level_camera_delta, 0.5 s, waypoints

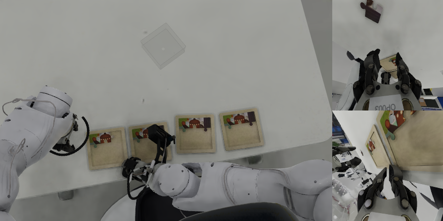R -112 1376 192, -63 71 32, 63 71 -32, 6. L -262 1346 264, 0 100 -4, 35 4 93, 40. Camera 1392, 0 97 24, 100 0 0

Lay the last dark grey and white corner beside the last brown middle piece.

R500500500500500500502 L404524501502556501501
